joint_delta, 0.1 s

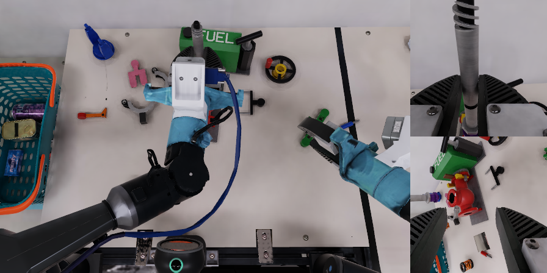R joints -22 51 -34 54 54 -6, 259 -210 198, 68 45 -59, -30 -57 -77, 53. L joints -59 99 -65 -82 -52 61, 397 -1 249, 97 -9 -21, -9 -100 2, 18. Camera 106 -15 709, 28 1 -96, 0 -100 -1

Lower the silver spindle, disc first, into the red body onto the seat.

R500500500500500500501 L496513516520505483482
